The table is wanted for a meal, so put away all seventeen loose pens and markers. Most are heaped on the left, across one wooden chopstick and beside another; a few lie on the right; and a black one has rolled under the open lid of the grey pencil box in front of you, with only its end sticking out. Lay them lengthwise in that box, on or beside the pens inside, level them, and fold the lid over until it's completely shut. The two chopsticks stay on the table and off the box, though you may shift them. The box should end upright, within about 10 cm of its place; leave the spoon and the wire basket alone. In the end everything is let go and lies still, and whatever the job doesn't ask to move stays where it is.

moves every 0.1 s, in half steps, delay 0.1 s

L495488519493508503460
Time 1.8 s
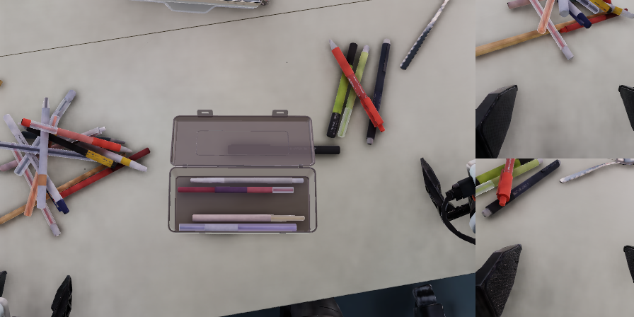C578 R568706297476545586593484534082e565678215 L436705258513547587599485494082e446677181

L490476541485516508460
L482452578469530516460
L475438601458538522476
L467434610449540527488
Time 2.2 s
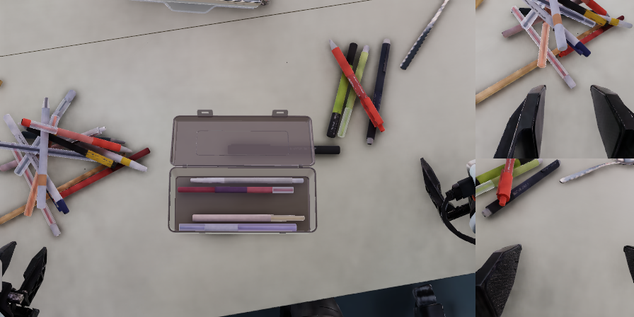C578 R568706297476545586593484534082e565678215 L433695273523558578597496475028e433672196

L464448604443536528500
L466472576452526521500
L465496547461516518500
L474518514474506510500
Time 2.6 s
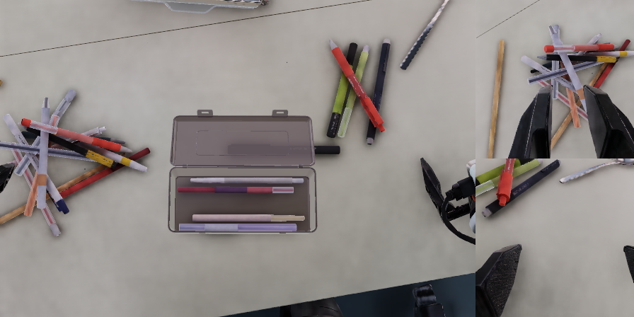C578 R568706297476545586593484534082e565678215 L431683290528576559590502456025e420655223

L477508503489500508500
L486504498495496503500
L489488504
L489486506
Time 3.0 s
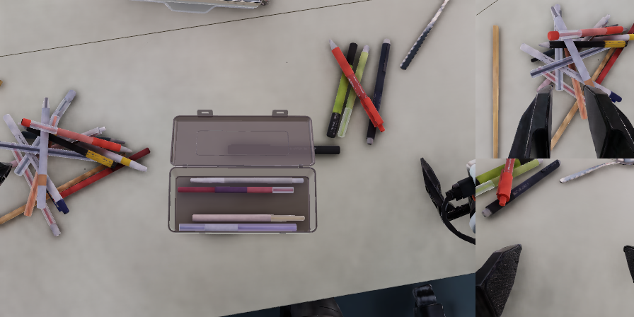C578 R568706297476545586593484534082e565678215 L429687290526583550588500453025e421652228

L491484507
L493486507
L495488505
L497494504
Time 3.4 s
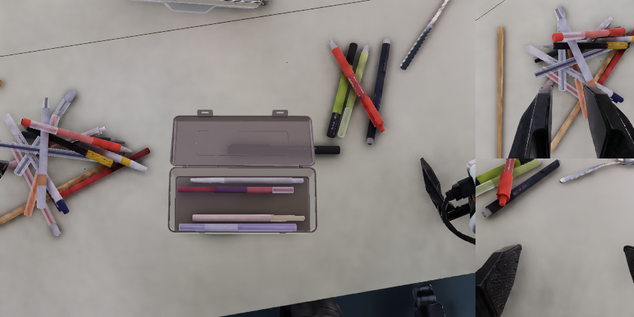C578 R568706297476545586593484534082e565678215 L428686291525582551589501454025e421652228

hold
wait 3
L505500505495514505500
L513500508490528511500
L526508516482562526500
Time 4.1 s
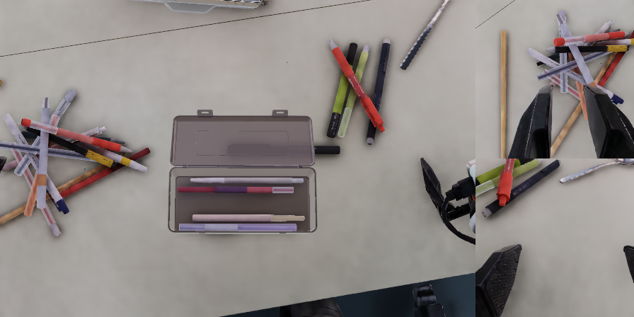C578 R568706297476545586593484534082e565678215 L429683293527583550586503449025e422650231

L538518518474586539500
L539522522474604555500
L533526519478608563500
L531524521490606565500
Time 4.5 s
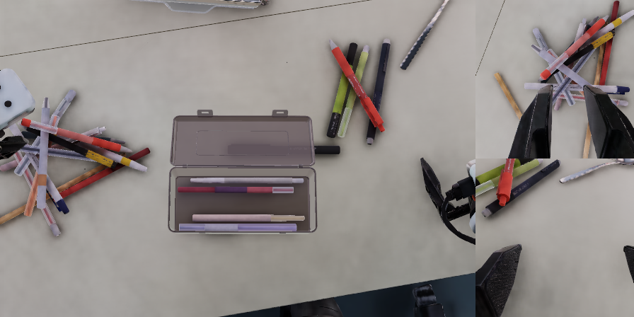C578 R568706297476545586593484534082e565678215 L438683299524594525541513410025e428646242

L531522525499604562500
L525530520503580545500
L518540515505556531500e516496515
L507528507504528517500e505494505
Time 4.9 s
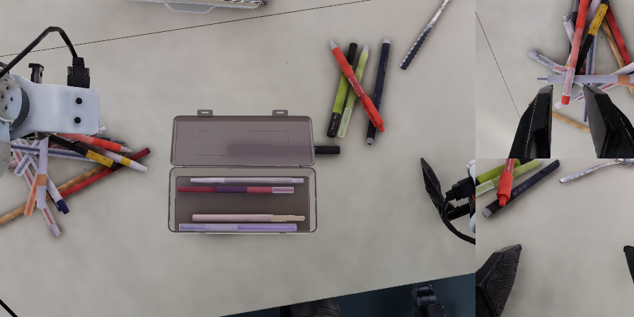C578 R568706297476545586593484534082e565678215 L442688303506598519487519403025e434645249

L508516501499514506500
L506506501
L508502501
L508500501
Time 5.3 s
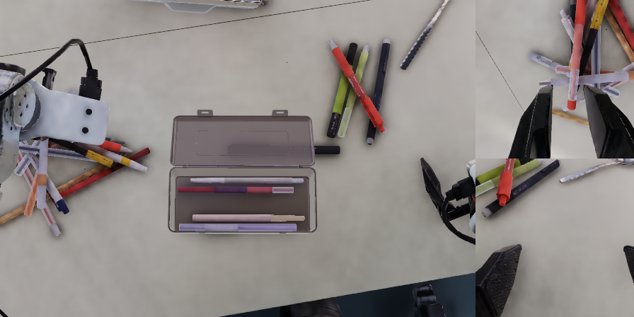C578 R568706297476545586593484534082e565678215 L442690303504598518481518403025e434645249

L508500501
L506500501
L504500501
hold
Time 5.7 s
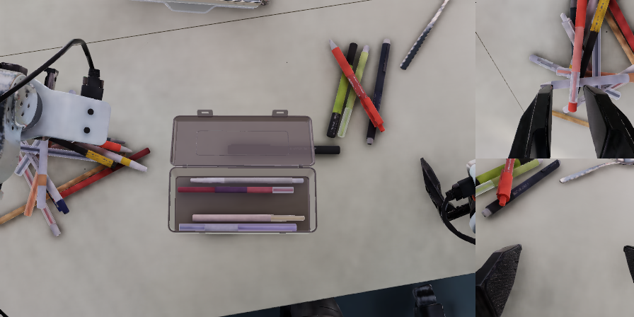C578 R568706297476545586593484534082e565678215 L443690303504598518481518404025e435645249

hold
L498530498
L495560495
L493576493
L493572495
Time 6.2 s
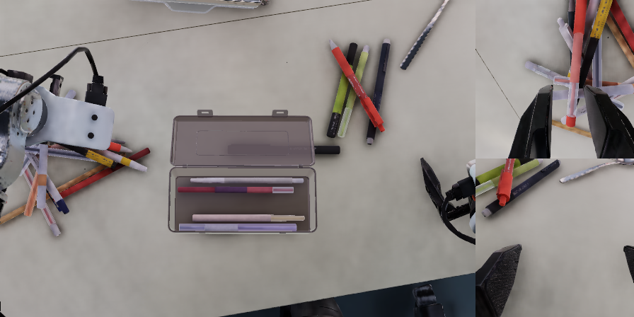C578 R568706297476545586593484534082e565678215 L444698302506598518480519404025e435648249

L492548499
L492526499
L492510499
L494508497
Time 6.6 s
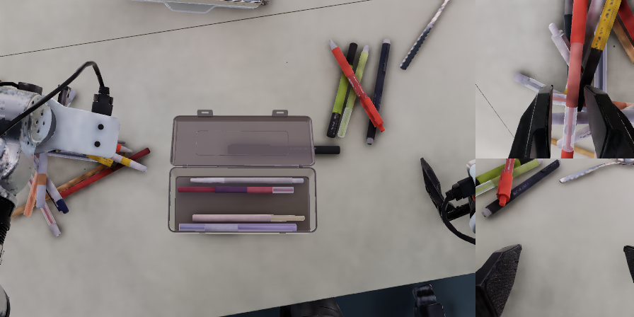C578 R568706297476545586593484534082e565678215 L443703303506598519480519404025e435651249

L495506495500498502476
L495504495500498502476
L495504495500500502490
L494502497500500502492
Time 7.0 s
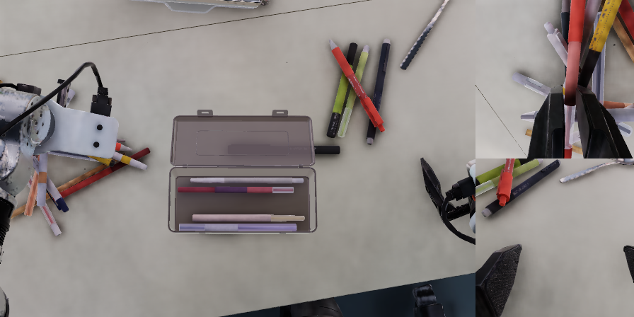C578 R568706297476545586593484534082e565678215 L443703302506598519481520404010e435650249

L494480497500500502492
L494458497500498502492
L496438499
L502430500
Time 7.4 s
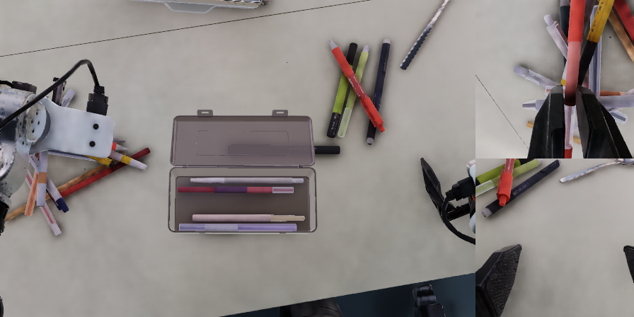C578 R568706297476545586593484534082e565678215 L442698302503598519481519404010e434648248

L502454498
L502480498
L502496498
L500496500
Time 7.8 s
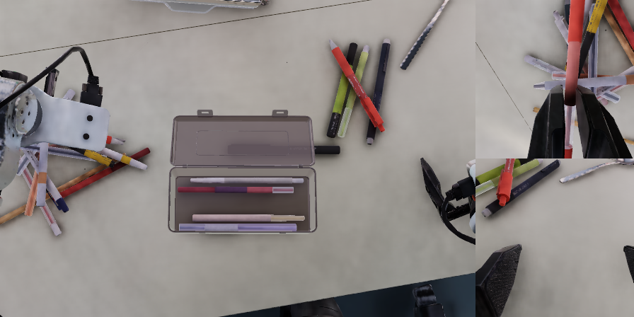C578 R568706297476545586593484534082e565678215 L442693302504598518481519404010e434646248

L500496500
L500496500
hold
hold
hold
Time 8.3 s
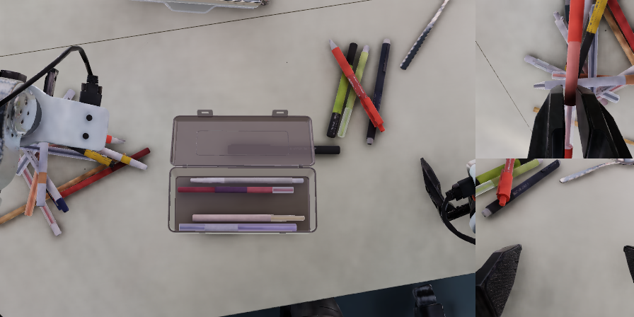C578 R568706297476545586593484534082e565678215 L442692302504598519481519404010e433645248

hold
L517498494496500497492
L534496487495498493492
L579496470490494484492
L616498455487490476492
L642502443482486471492
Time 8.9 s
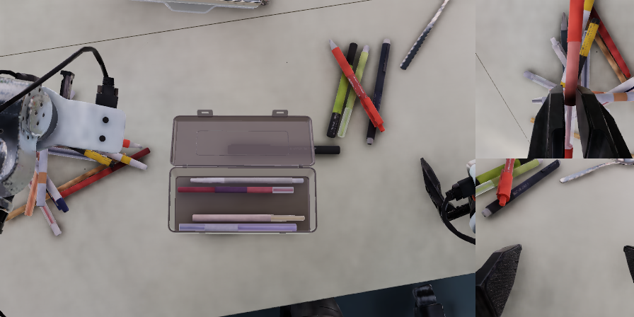C578 R568706297476545586593484534082e565678215 L453691298511598515486516402010e435646249

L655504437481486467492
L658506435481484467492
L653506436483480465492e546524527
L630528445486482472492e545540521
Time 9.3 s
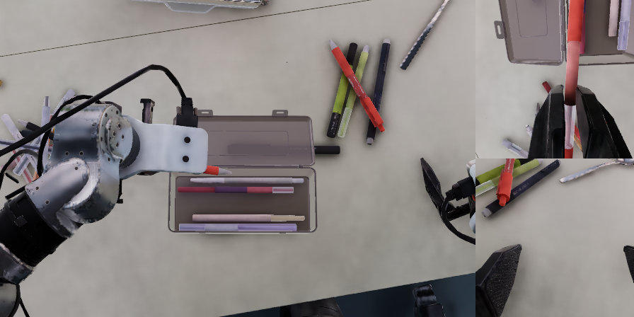C578 R568706297476545586593484534082e565678215 L482692287531595506496507400008e440651252

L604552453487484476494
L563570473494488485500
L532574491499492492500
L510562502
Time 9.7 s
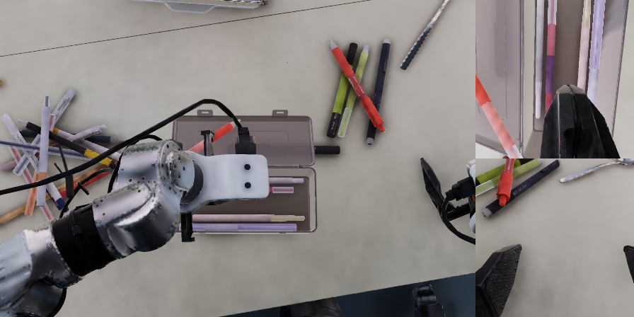C578 R568706297476545586593484534082e565678215 L496703280541591501505500400000e446658254

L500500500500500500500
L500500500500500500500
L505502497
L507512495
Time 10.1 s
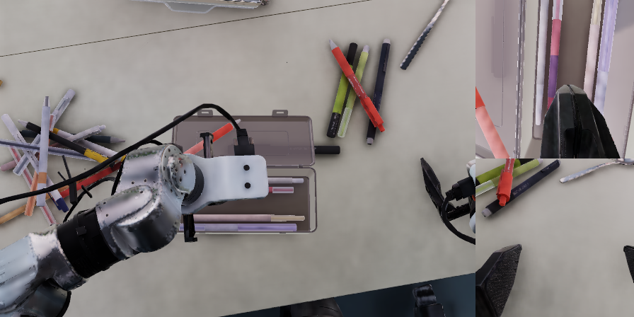C578 R568706297476545586593484534082e565678215 L495705281541591502506500400000e446661253

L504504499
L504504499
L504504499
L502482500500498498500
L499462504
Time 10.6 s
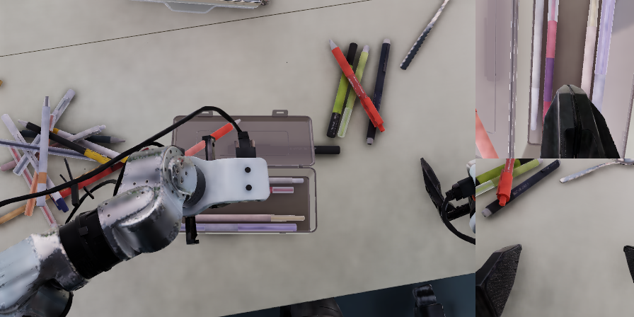C578 R568706297476545586593484534082e565678215 L496705281541591502506500400000e446661253

L486438526493472493500
L475426547488450488500
L460448567482426483524
L452472578483416479524
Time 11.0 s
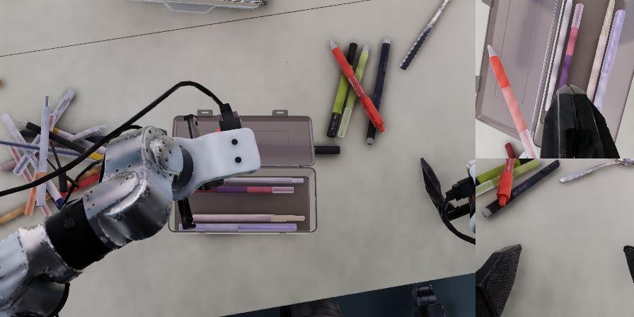C578 R568706297476545586593484534082e565678215 L493695287544589508525496403004e446657254

L460490567487426482516
L468498554490442484500
L479500529495468491500
L490500513496486497500
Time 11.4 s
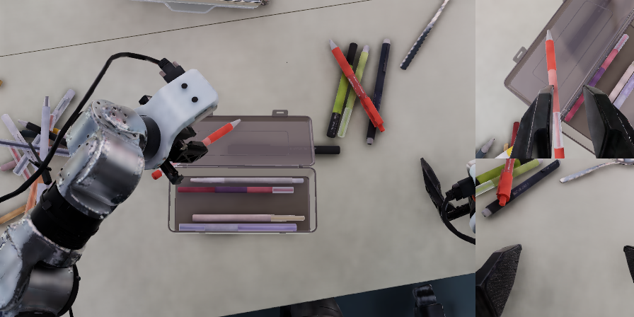C578 R568706297476545586593484534082e565678215 L486693298548585521562484423023e448658255

L495500503
hold
hold
hold
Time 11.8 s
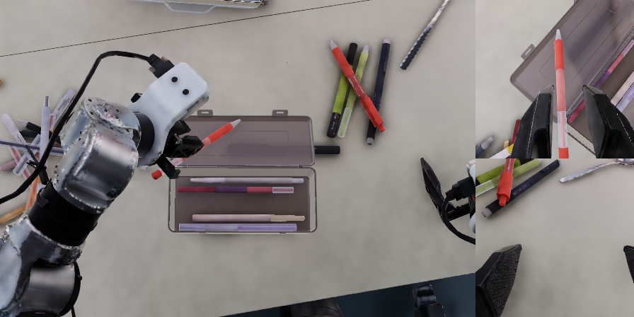C578 R568706297476545586593484534082e565678215 L486693298548585521563484424023e448659254

L502526498502504502500
L507554495502506502500
L507568497
L502564500
L499542504
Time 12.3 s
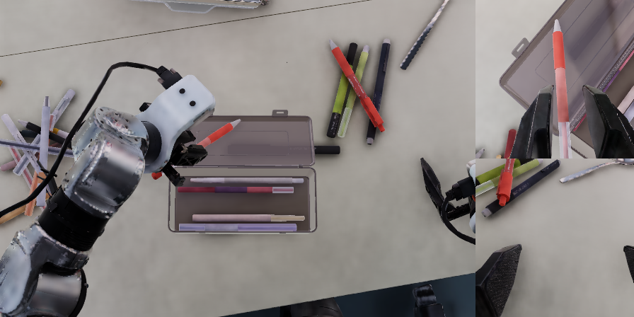C578 R568706297476545586593484534082e565678215 L487703297548585520561483423023e449663253

L500524502
L500512500
L500508498
L501506496500500502477
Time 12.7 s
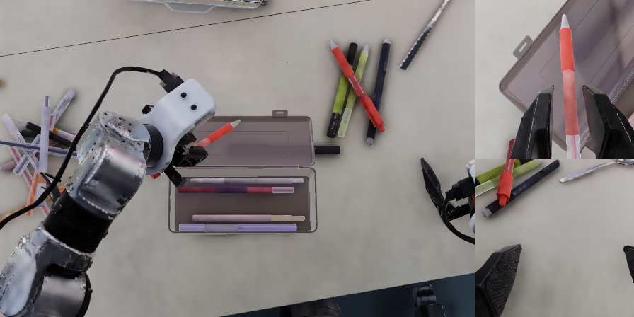C578 R568706297476545586593484534082e565678215 L487705298548585521561485422023e449665252

L501502496500500502477
L501502496500500502490
L501502496498502500492
L500480498498500500492
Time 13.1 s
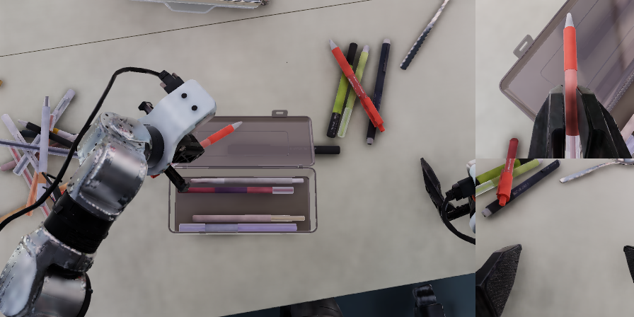C578 R568706297476545586593484534082e565678215 L486705298547586521562485423009e449664252

L500458498500500500492
L500438498
L505430497
L503454496
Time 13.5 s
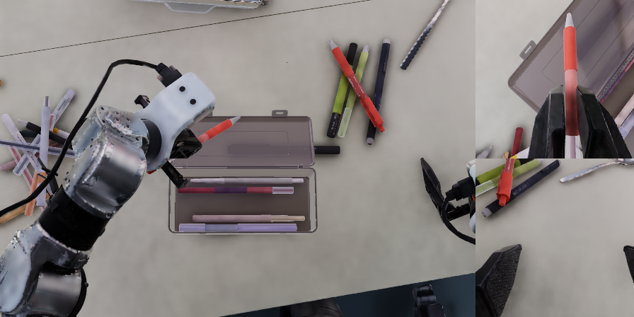C578 R568706297476545586593484534082e565678215 L486696298546586522562487422009e449661254

L503480494
L503494496
L502494498
L502494498
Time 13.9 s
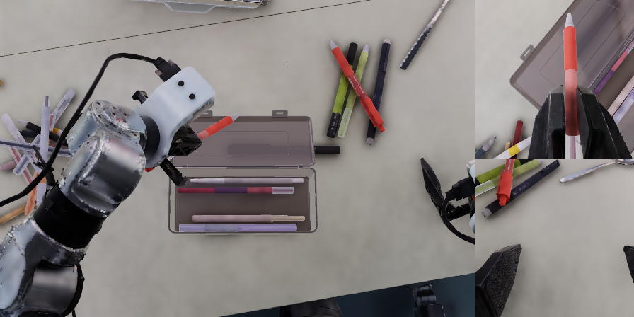C578 R568706297476545586593484534082e565678215 L486694298546586521562486423009e449659255

L502494500
L502496500
hold
hold
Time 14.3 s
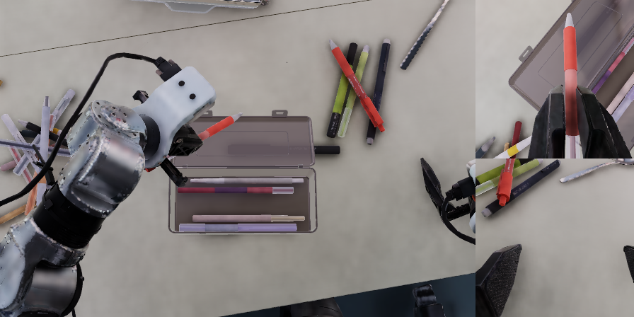C578 R568706297476545586593484534082e565678215 L487694298547586521562486423009e448659254

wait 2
L510500487506514499492
L520500475511528496492
L544502448520554489492
L561504428527572484492
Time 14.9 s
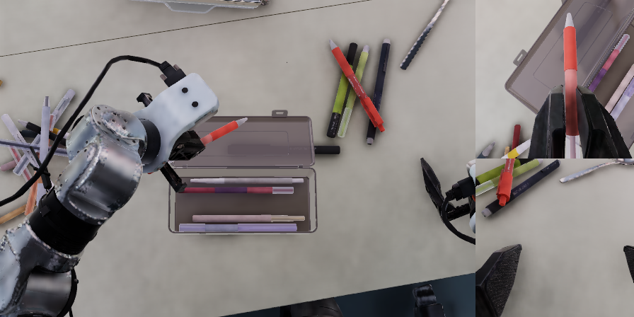C578 R568706297476545586593484534082e565678215 L489693294552583519550489414009e446661252

L569530421529582480492
L569556421528582476492
L549570445519558483492
L529568470514536488492
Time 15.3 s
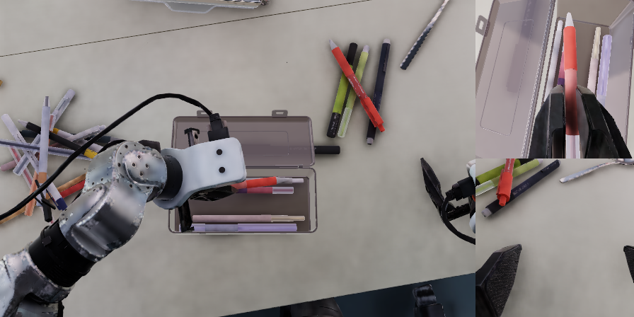C578 R568706297476545586593484534082e565678215 L500701281568573504507499400009e442668247

L512548490507516495514
L507530495504508499511
L503514496500502500508
L503510494
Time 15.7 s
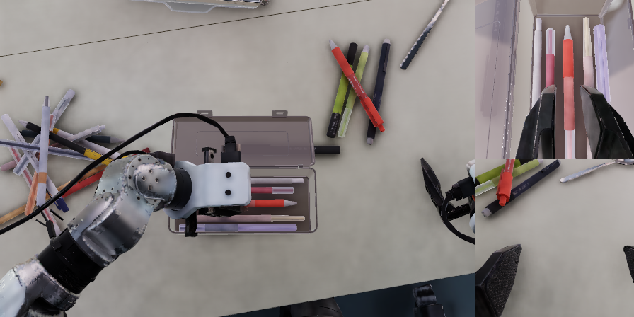C578 R568706297476545586593484534082e565678215 L501707280569572501500502400019e443671245

L501508496
L503506494
L503506494
L503506494
L503504496
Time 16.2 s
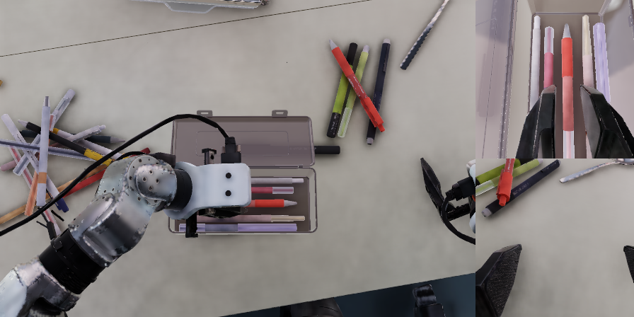C578 R568706297476545586593484534082e565678215 L501708280569572501500501400019e443671245

hold
hold
L498476500
L496452501500498500500
L471422508500478498500
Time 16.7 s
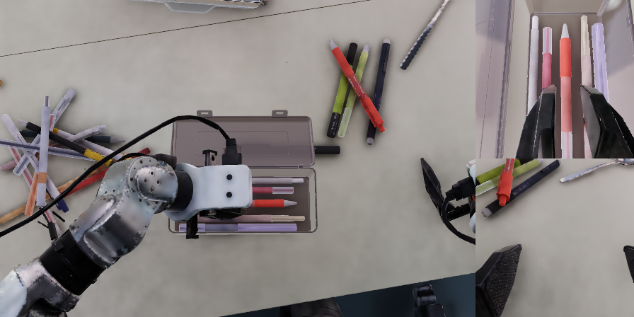C578 R568706297476545586593484534082e565678215 L501705280569573502500502400019e441670244

L447406514501460496500
L407426524501430492506
L380454532502410490506
L354476541503396490500
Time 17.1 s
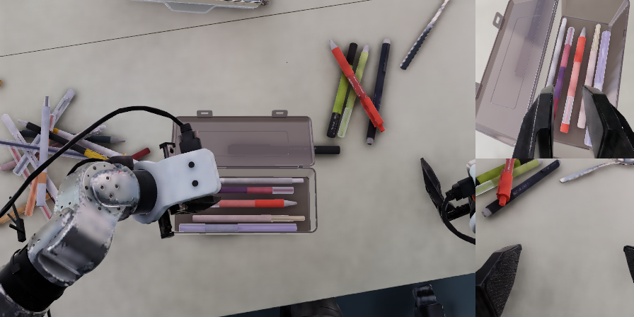C578 R568706297476545586593484534082e565678215 L486695283565571526536501407025e435669239

L345478547507392493500
L337482550509388495500
L331484547509386495500
L340490540509394497500
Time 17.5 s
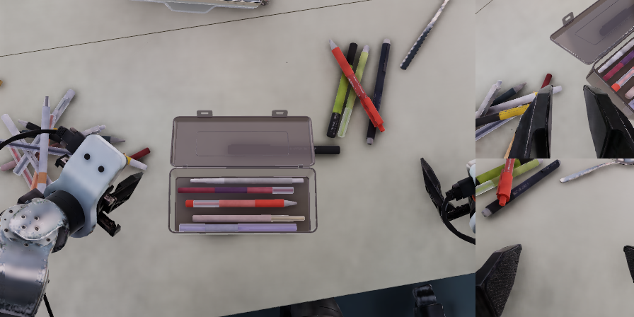C578 R568706297476545586593484534082e565678215 L461692291538566564586501449025e434676230

L345496533506400501500
L384500521502428502500
L424504509498452500500
L469502503498478498500
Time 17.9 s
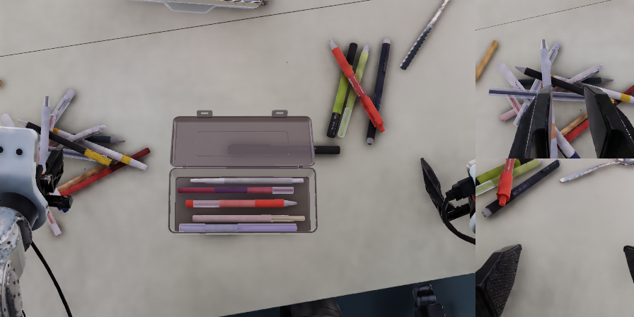C578 R568706297476545586593484534082e565678215 L439691296502564577600503495025e438680229

L488502500500492500500
hold
hold
hold
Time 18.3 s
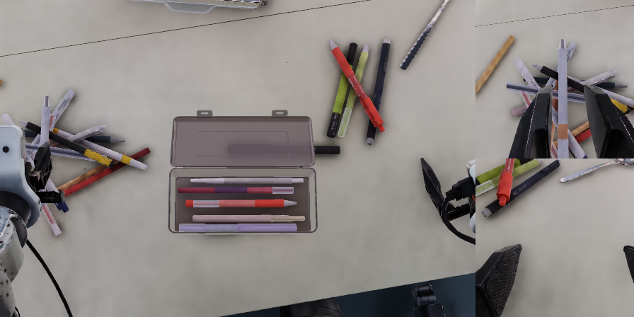C578 R568706297476545586593484534082e565678215 L437691296499564577600502500025e438680230

hold
hold
hold
hold
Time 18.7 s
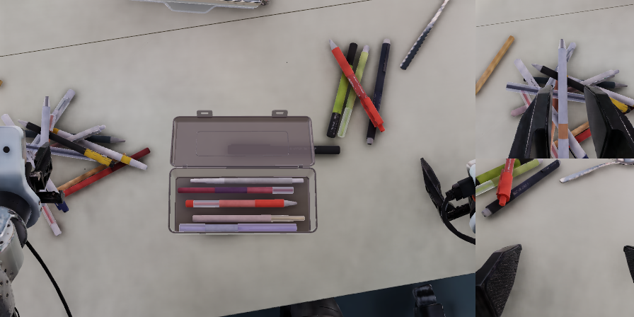C578 R568706297476545586593484534082e565678215 L438692296499564577600502499025e438680229

hold
hold
L500526500
L498550500
L498560502
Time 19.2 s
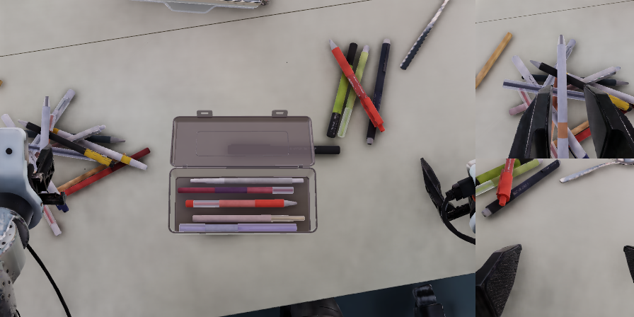C578 R568706297476545586593484534082e565678215 L438695296499565576600502499025e438680228

L497552506
L499530508
L499516506
L501504504
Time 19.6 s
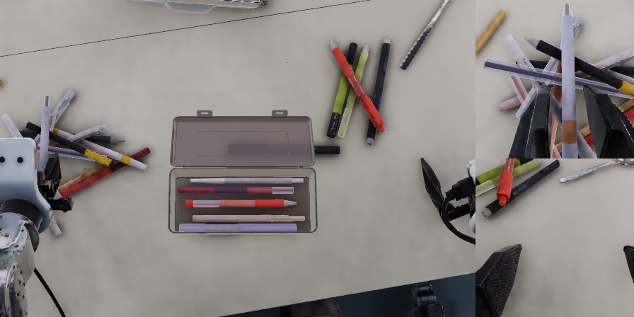C578 R568706297476545586593484534082e565678215 L437703296499565576600503499025e438682223

hold
L500500500498498498476
L500498500498498498476
L500496500500500500489
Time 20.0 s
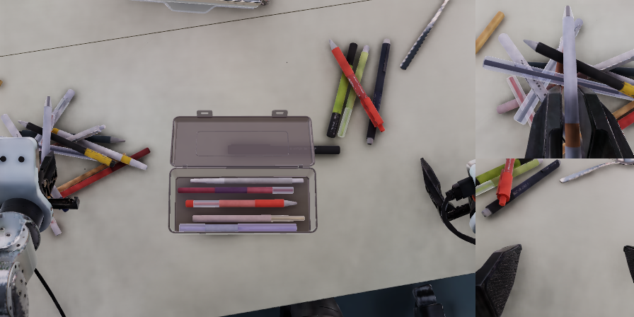C578 R568706297476545586593484534082e565678215 L437704296499565576600502499010e438682223

L498496500500500500492e492496499
L500474500500500500492
L502454500500500498492
L504434501
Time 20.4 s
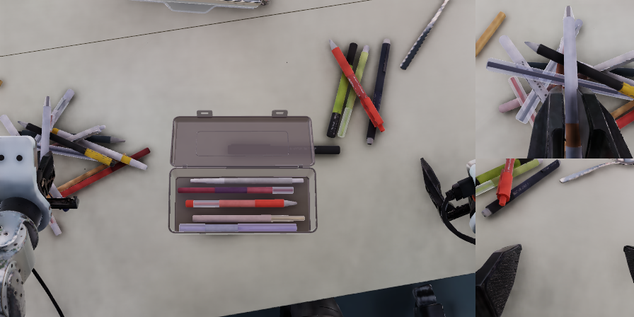C578 R568706297476545586593484534082e565678215 L437702296499565576600502499010e437682224

L498428498
L499454496
L499482494
L500496498
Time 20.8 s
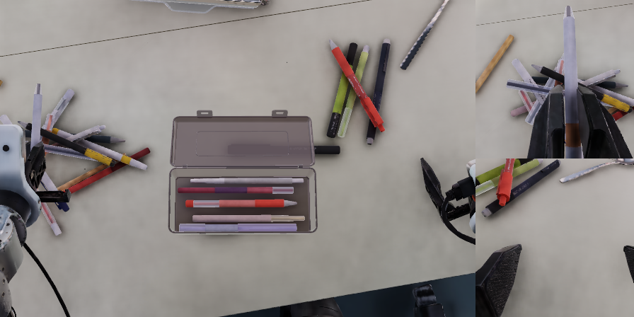C578 R568706297476545586593484534082e565678215 L437692296499565576600502499010e437679229

L502494500
L502494502
L502494502
L502496502
